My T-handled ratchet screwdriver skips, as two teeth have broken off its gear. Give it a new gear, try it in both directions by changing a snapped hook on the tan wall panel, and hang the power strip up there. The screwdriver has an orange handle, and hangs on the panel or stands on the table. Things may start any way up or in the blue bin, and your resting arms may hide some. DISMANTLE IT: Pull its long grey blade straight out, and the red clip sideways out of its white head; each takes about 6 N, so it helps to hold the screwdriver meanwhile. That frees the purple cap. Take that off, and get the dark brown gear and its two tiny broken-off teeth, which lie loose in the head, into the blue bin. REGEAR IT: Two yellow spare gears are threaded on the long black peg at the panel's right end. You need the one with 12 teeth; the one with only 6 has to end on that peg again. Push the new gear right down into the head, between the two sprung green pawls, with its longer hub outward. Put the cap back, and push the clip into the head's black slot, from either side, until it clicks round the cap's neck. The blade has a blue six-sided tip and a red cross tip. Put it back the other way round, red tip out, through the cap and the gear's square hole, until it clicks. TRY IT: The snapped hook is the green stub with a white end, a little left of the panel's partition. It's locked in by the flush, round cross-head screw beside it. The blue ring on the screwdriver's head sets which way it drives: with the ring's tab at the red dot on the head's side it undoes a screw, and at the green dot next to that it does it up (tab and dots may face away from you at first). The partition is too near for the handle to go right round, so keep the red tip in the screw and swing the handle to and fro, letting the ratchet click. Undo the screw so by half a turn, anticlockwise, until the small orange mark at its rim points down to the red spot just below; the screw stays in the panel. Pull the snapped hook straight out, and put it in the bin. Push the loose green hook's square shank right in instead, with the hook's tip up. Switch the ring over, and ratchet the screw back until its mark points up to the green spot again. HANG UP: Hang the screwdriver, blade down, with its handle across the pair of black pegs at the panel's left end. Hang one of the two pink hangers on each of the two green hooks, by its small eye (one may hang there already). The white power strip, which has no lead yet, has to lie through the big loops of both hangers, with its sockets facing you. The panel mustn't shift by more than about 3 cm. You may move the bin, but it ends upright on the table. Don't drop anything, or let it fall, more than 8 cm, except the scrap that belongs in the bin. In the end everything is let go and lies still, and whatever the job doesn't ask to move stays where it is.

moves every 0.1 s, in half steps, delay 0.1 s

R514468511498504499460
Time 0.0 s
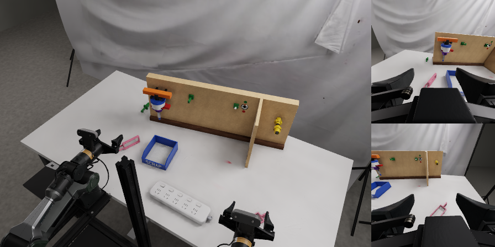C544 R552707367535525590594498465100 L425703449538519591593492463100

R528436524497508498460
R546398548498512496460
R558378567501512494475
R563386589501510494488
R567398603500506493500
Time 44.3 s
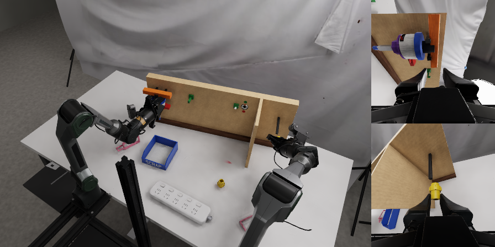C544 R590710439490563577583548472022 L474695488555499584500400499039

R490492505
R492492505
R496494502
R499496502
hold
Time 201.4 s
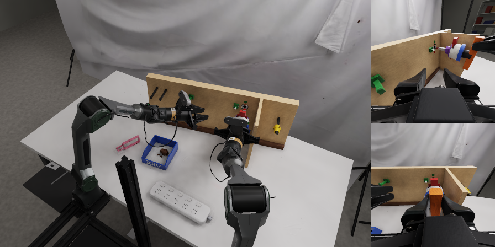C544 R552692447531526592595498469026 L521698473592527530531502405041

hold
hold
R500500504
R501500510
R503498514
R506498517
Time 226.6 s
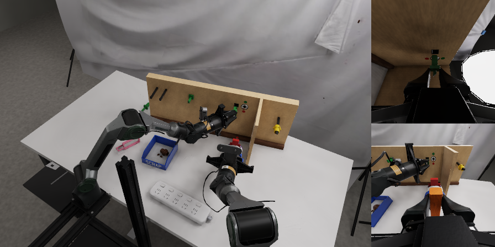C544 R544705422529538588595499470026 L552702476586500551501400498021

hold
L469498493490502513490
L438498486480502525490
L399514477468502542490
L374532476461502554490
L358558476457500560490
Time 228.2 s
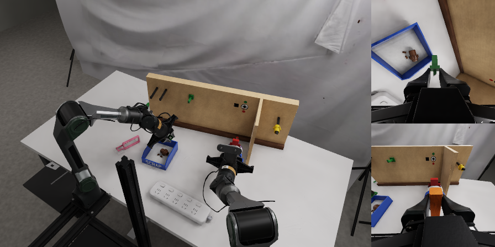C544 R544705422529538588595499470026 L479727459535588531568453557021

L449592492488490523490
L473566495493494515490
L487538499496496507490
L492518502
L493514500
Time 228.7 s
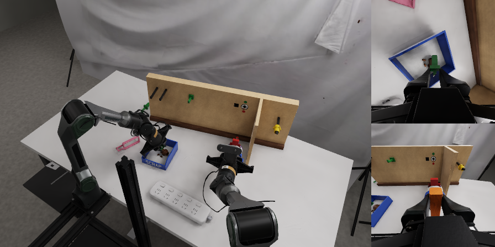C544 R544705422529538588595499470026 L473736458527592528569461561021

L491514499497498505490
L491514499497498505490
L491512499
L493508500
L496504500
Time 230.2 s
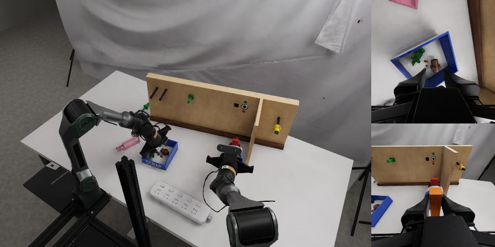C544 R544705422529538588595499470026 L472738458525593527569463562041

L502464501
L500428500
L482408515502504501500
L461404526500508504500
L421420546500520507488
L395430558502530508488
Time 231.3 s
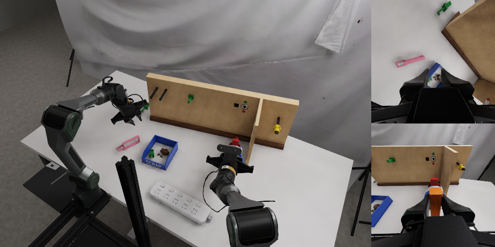C544 R544705422529538588595499470026 L443713483528592526590465527029

L462502626531572507500
L460516630534570509500
L454524631539568512500
L464538630543564514500
L475548632547562514500
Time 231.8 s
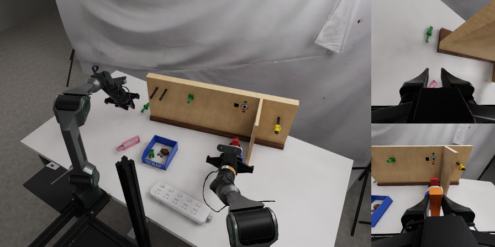C544 R544705422529538588595499470026 L434719509535589529592472474029

L501566627551556516500
L524580619551554519500
L542576597545542518500
L551566575537532515500
L540534545524518510500
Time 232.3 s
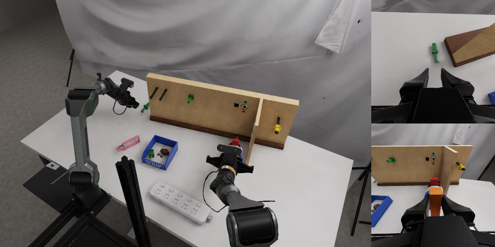C544 R544705422529538588595499470026 L437737529538583540578495437029

L524506526514508504500
L510488518509500501500
L506484513508498498500
L505486510507498497500
L507488509
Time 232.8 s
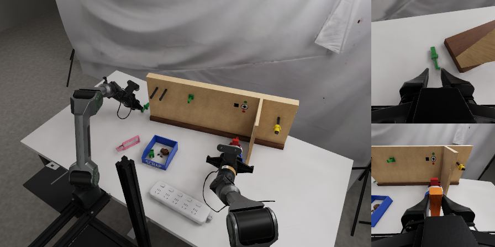C544 R544705422529538588595499470026 L440740532537582543576500435029

L506490506
L505492503
L502492504
L501494503
L499494502
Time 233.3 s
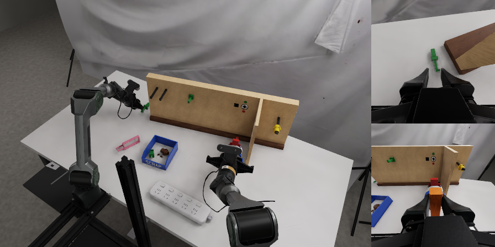C544 R544705422529538588595499470026 L440739532538581544576500435029

L499494502
L499496502
hold
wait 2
L511518509499498502500
L523536516499494502500
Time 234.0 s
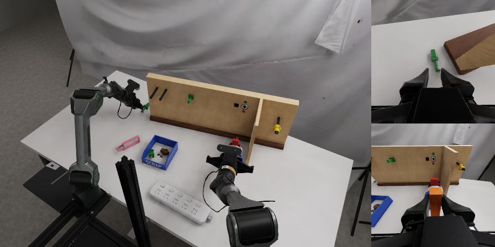C544 R544705422529538588595499470026 L441738533538581545576500435029

L530554525
L530568525
L517552515
L506532506
L500516500
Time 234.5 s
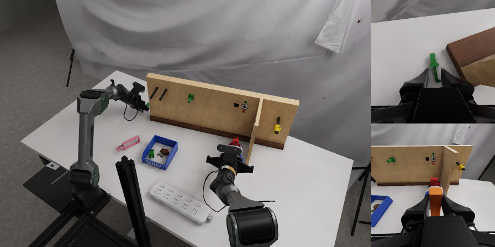C544 R544705422529538588595499470026 L445746537537581546577501437029

L500512500
L501512498
L499514497
L500512496
L499508497
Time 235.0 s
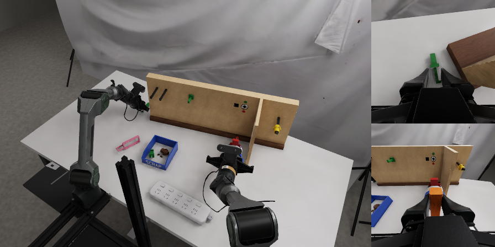C544 R544705422529538588595499470026 L445747537536581545578500437029

L501504498
L501504498
hold
hold
hold
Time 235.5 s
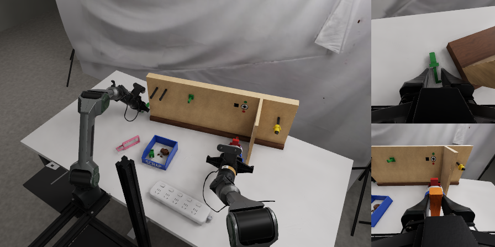C544 R544705422529538588595499470026 L445747537536582545578500437029

hold
L500500500500500500471
L500500500500500500471
L500500500500500500486
L500500500500500500494
L500500500500500500494
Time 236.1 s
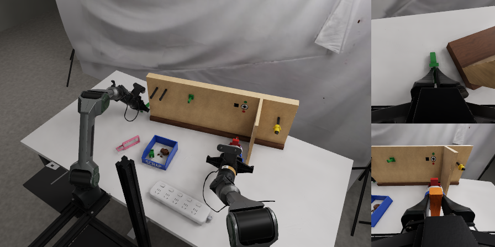C544 R544705422529538588595499470026 L445747537536582545578500437007

L500500500500500500494
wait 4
L492468493
L487438487
L479408480
L475394476
L467396443500492493494
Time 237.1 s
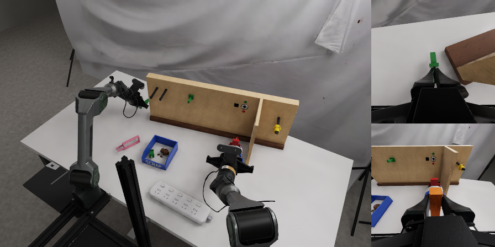C544 R544705422529538588595499470026 L444736536536581546577502436007

L463402415502486489494
L457420381501480487494
L456432367503474483494
L476452357506464478494
L496466355508456475494
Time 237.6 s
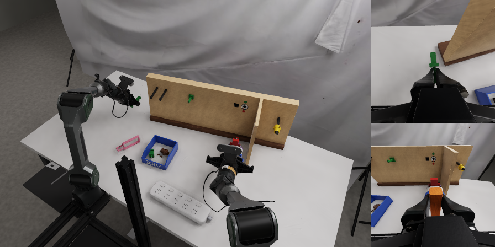C544 R544705422529538588595499470026 L437720515536578551584496446007

L550476381510452464494
L599478408511452455494
L632470435511460446494
L622468456511466451494
L591468473510480457494
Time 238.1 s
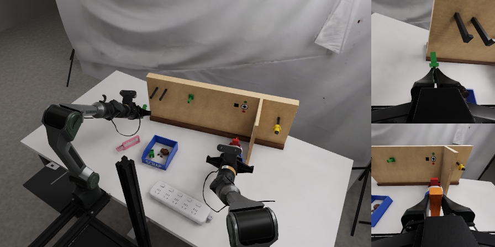C544 R544705422529538588595499470026 L456715492538564567592474472006

L593462465508488451494
L614458447509496442494
L631450425504504435494
L629448414499508432494
L621450407492514432494
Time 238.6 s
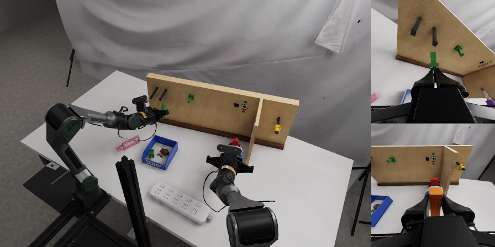C544 R544705422529538588595499470026 L480706480557542570576441474006

L619448403487518432494
L626450415484522434494
L635450427481524435494
L648452456479526438494
L656454477478528443494
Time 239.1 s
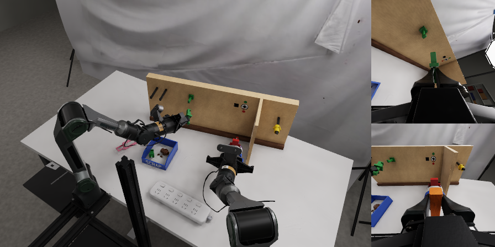C544 R544705422529538588595499470026 L508697464580518557538411475006

L659474500477530449494
L659492511476532455494
L647516516474534461494
L633532519473536467494
L590524533480524479494
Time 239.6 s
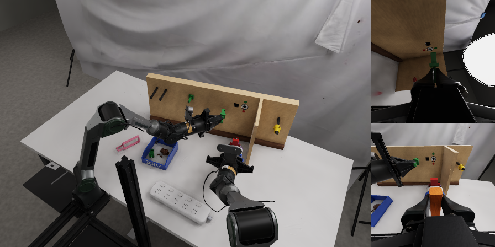C544 R544705422529538588595499470026 L539698465592502538507401487006

L554510546489514487494
L524494545497506493494
L511490539
L503494525
L501498514
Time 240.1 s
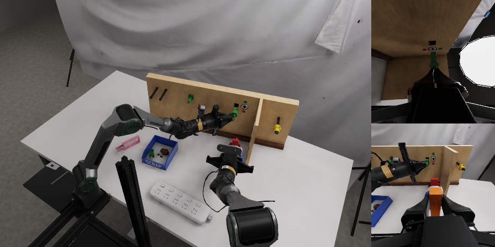C544 R544705422529538588595499470026 L550701472596496529498400495006

L498500508
L498500508
L497500510
L498500508
L499498506
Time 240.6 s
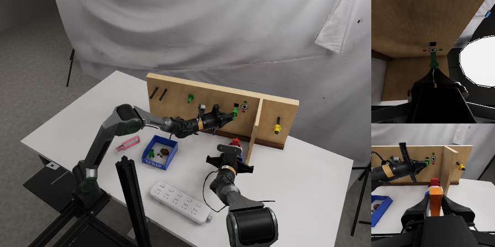C544 R544705422529538588595499470026 L549701473595497530498400495006

hold
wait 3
L500500504
L501500510
L502500513
L503502514
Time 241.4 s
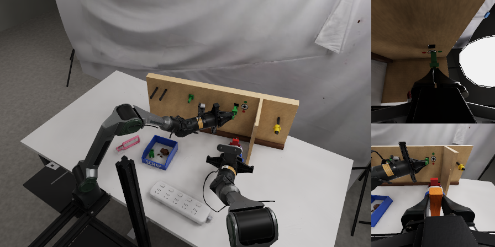C544 R544705422529538588595499470026 L550700474595497530498400493006

L503504514
L502504513
L501504510
L500504504
hold
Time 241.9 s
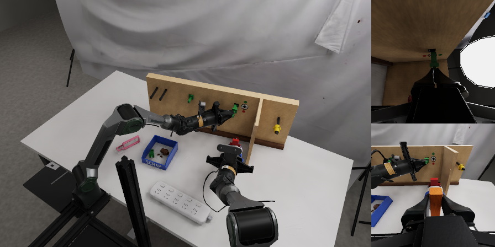C544 R544705422529538588595499470026 L550701477595497530499400493006

hold
hold
L502504501
L503506502
L503506502
hold
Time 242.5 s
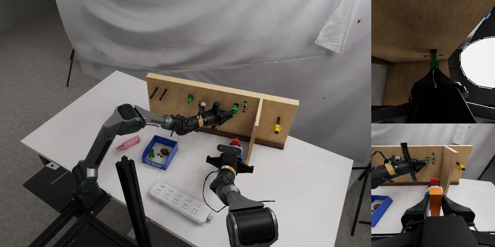C544 R544705422529538588595499470026 L550702477595497530499400494006

hold
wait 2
L500494500
L499492502
L499494502
L499494502
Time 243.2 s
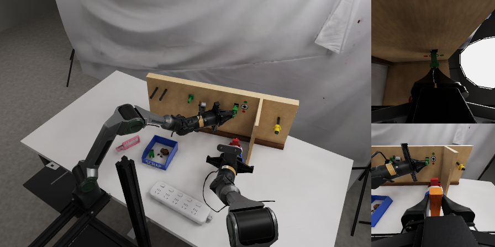C544 R544705422529538588595499470026 L550702477595497530499400495006

L500494500
L500494500
L500494500
L500494500
L500496500
L500496500
L500496500
L500496500
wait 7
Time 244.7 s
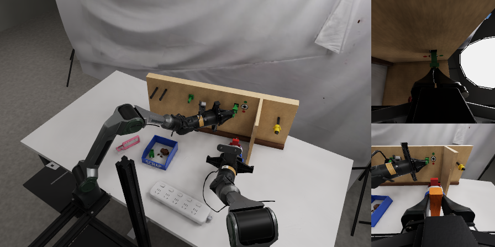C544 R544705422529538588595499470026 L550701477595497530499400494006

L501500503
L502500508
L503500511
L503504514
L503508511
L501512510
L498512511
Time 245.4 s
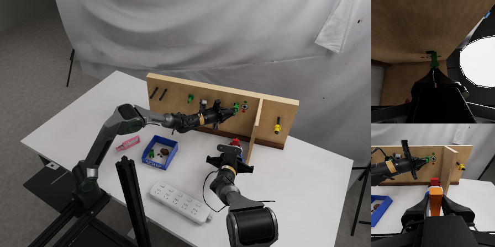C544 R544705422529538588595499470026 L551699478596496529498400494006

L498512511
L498512511
L498512511
L498512511
L497510510
L497510510
L497508510
L497508510
L498508508
L498508508
L496506507
L496506507
L498506508
L496506507
L496506507
L496506507
L496506507
L496506507
L493508496
L491508488
L489508487
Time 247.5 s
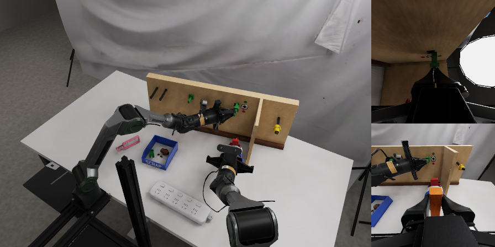C544 R544705422529538588595499470026 L551700478596496528498400493006

L491502480
L495492469
L495490466
L498486464
L503478464505506496495
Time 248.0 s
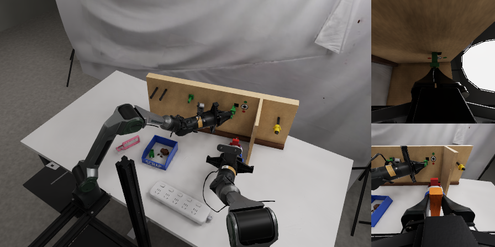C544 R544705422529538588595499470026 L548705479595500533501400497006

L504472465506506494495
L509472470506506494495
L512472477506506494495
L512472477506508494495
L513472475506508494495
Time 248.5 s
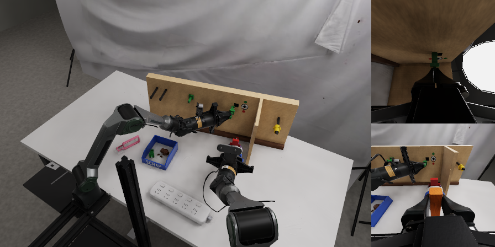C544 R544705422529538588595499470026 L548704479594500533501400497006

L512474472506508494495
L511476474505508496495
L511478474505508496495
L511478474505506496495
L507482476505506496495
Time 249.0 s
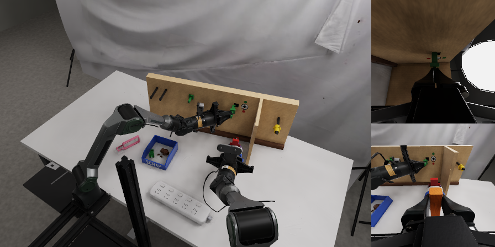C544 R544705422529538588595499470026 L549703478595499532500400496006

L507484481505504496495
L505486484504504498495
L503490488
L501494494
hold
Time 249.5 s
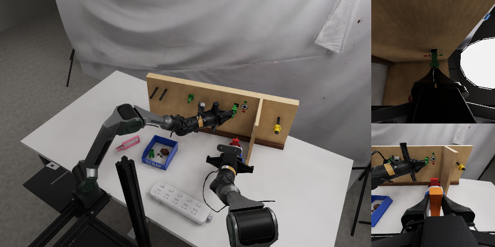C544 R544705422529538588595499470026 L550701476595497530499400494006

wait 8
L499506502
L500508504
L500510504
L500512507
L500512507
L500512507
L501508505
L501506505
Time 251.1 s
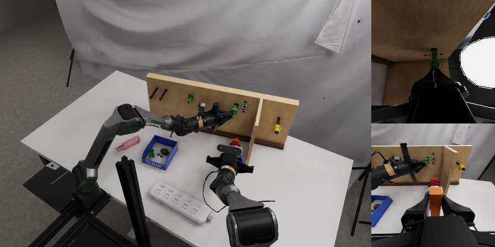C544 R544705422529538588595499470026 L550702476595497530499400494006

L501504505
hold
hold
hold
hold
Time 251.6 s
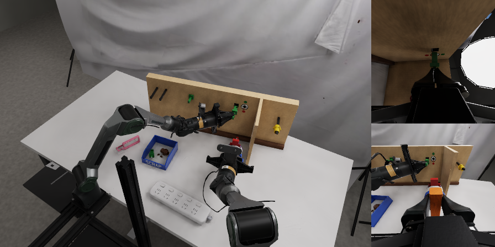C544 R544705422529538588595499470026 L550702476595497530499400494006

hold
hold
hold
hold
L500498500
L501496503
L501496503
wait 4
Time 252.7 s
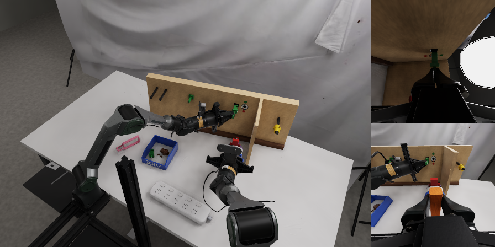C544 R544705422529538588595499470026 L550702477595497530498400494006

L501498503
L503494502
L502496504
L502498501
hold
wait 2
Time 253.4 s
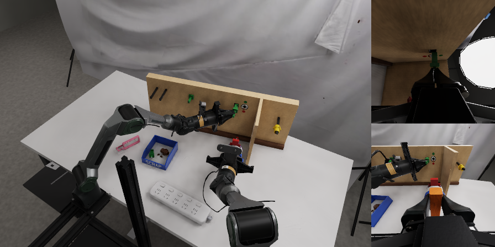C544 R544705422529538588595499470026 L551701477595497530498400494006

L500500504
L502500508
L503500511
L503502514
L502504508
L500504507
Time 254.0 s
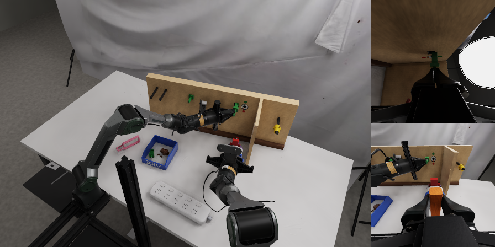C544 R544705422529538588595499470026 L551700478596496529498400494006

L500506507
L500506507
L500504507
L500504507
L500506507
L500504507
L500504507
L500506507
L500504507
L500504507
L500506507
L497506498
L493506489
L494506487
L491504483
L493496477
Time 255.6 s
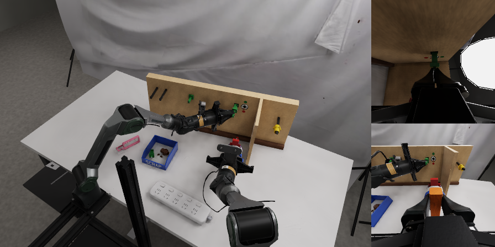C544 R544705422529538588595499470026 L550702478595498531500400495006

L493492473
L495488474
L498488480
L499486486
L500486493
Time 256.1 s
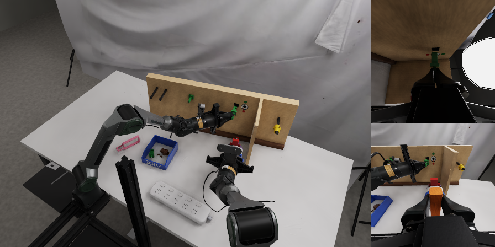C544 R544705422529538588595499470026 L549703475595499531501400495006

L502488501
L501488503
L503488499
L501494498
L499496497
hold
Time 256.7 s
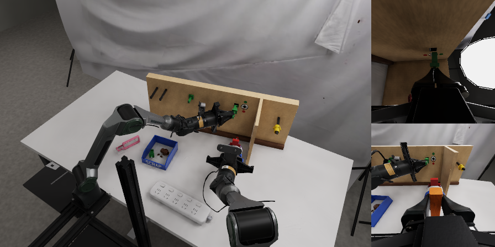C544 R544705422529538588595499470026 L550701476595498530499400495006

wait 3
L499502502
L501506505
L501508505
L501506503
hold
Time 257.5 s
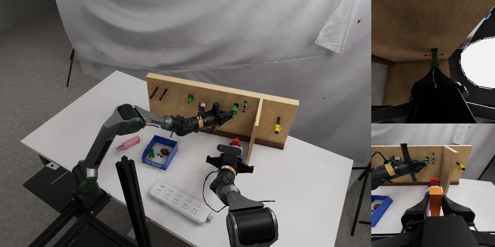C544 R544705422529538588595499470026 L550702476595498530499400495006

L502496501
hold
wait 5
L501496503
L504494505
L502496504
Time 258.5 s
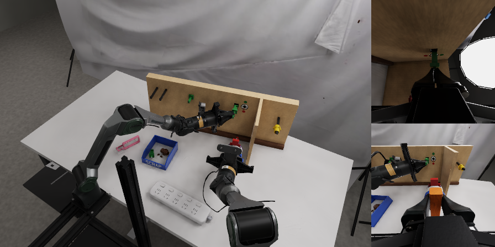C544 R544705422529538588595499470026 L550701477595496530498400494006

hold
L501506503
L501506503
L499504502
L499504502
L499504502
hold
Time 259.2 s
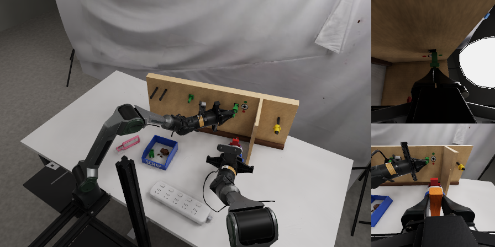C544 R544705422529538588595499470026 L551701477595497530498400494006

hold
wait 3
L501500503
L502500508
L504500512
L505500515
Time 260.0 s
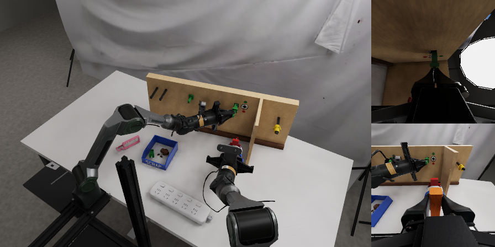C544 R544705422529538588595499470026 L551701478595497530499400494006

L504502509
L501502510
L501500510
L501502510
L501500510
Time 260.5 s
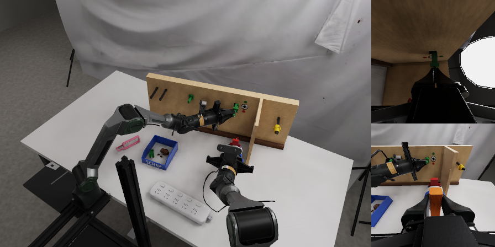C544 R544705422529538588595499470026 L551701478596497529499400494006

L501502510
L499500509
L499500509
L501502510
L501500510
L500500507
L499500509
L499500509
L497500498
L495502490
L495502490
L492502481
L493496477
L492494474
L495490474
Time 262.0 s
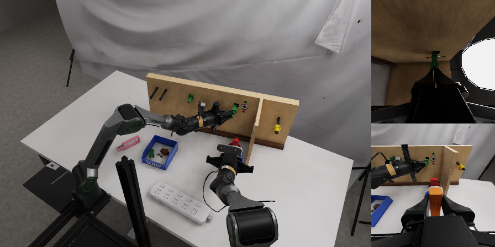C544 R544705422529538588595499470026 L549703478595499531501400495006

L498486476
L498484480503502495495
L500484488503502495495
L503484495503502495495
L504484498
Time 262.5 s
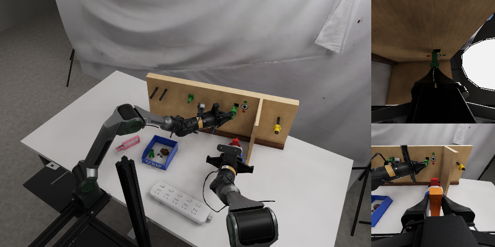C544 R544705422529538588595499470026 L549703477595499531501400495006

L503484495
L502492492
L501496491
L502494489
L501496491
L502496492
L501496494
